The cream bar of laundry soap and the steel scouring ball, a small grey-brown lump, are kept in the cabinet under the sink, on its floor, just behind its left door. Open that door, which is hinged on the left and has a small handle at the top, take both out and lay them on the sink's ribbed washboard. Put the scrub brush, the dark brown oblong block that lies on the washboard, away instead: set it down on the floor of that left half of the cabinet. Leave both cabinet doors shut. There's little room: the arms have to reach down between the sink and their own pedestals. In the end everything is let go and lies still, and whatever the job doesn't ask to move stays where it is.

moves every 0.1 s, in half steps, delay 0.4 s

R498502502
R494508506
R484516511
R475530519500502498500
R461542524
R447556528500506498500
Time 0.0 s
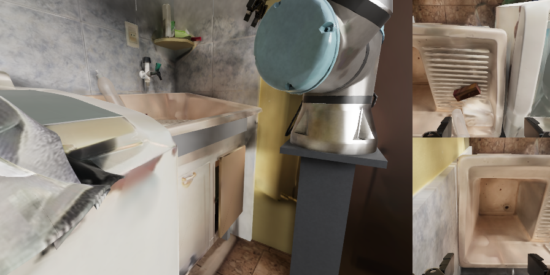C512 R549423496459587528446501416088 L477427383461589524447500415088

R433570531500506498500
R417582528502508498500
R401594523502508500500
R386606511504510500500
R372618498504510502500
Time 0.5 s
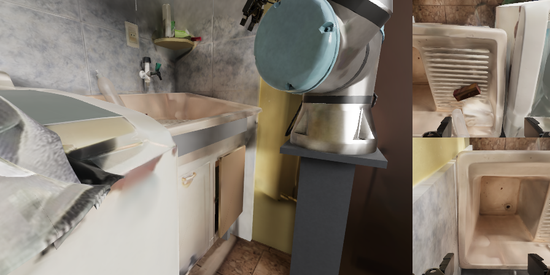C512 R545427499459587528445501416088 L477427383461589524447500415088

R361628480504512506500
R352636459506512508500
R349642435507512512500
R350644409507514516500
R356646383507514520500
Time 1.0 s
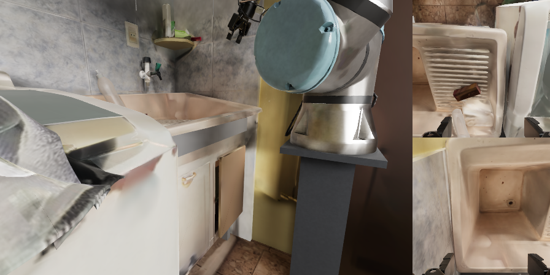C512 R530442502461587531441503419088 L477427383461589524447500415088

R367646358505514524500
R382642335503514526500
R401638316501512530500
R423630301499512532500
R446622292498512536500
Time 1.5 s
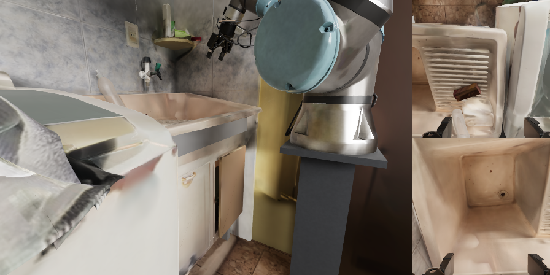C512 R507463492458583537436502423088 L477427383461589524447500415088

R470612287496512538500
R494600288492510540500
R516588293490510541500
R537576302488508541500
R553564315486506539500
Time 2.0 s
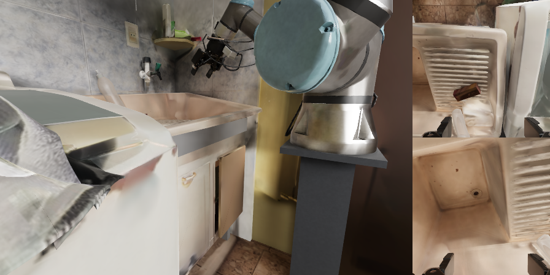C512 R492483465448575541431492428088 L477427383461589524447500415088

R564554331484506539500
R573542348482504537500
R576534368482504533500
R575524386481502531500
R572518407483502527500
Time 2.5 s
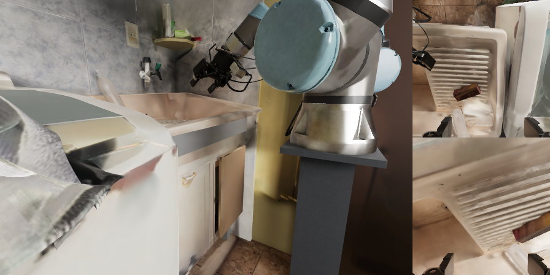C512 R494496434436565540432474432088 L477427383461589524447500415088

R563512425485502523500
R551508444487500517500
R538506460491500512500
R525504475494500508500
R515502485
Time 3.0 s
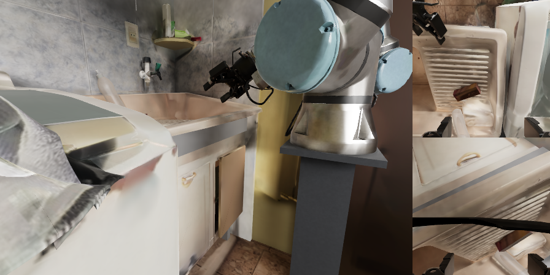C512 R506502413425556535437455437088 L477427383461589524447500415088

R508502494
R504500498
hold
hold
hold
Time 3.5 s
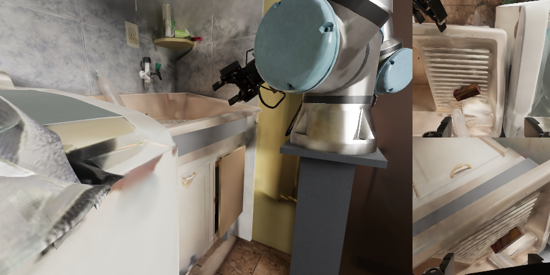C512 R510502409422553533439450438088 L477427383461589524447500415088

R508510496498498496493
R514518491494498494493
R521528487492496492493
R525532485490496492490
R527534483488494491500
R527536483488494491500
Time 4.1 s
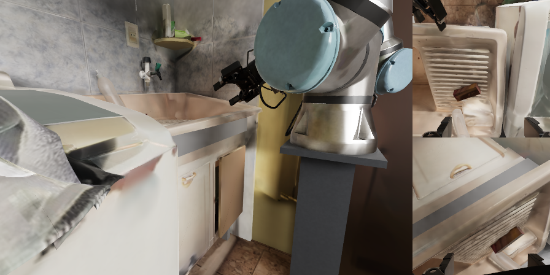C512 R511502408422553533439449439088 L477427383461589524447500415088

R529536483488494491500
R523530485492496492500
R519532487492496492500
R518534489490496492500
R515538487490496490500
